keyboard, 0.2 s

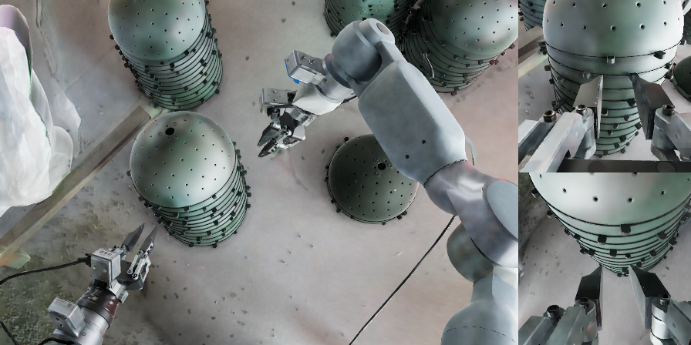R 6 1064 327, -54 78 -32, -10 32 94, 24. L -206 1050 164, 37 41 83, 92 -25 -29, 25. Camera 1332, 0 97 25, 100 0 0

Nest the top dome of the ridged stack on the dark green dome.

R> a8 r3 w2 q1 j1 L> w1 x1
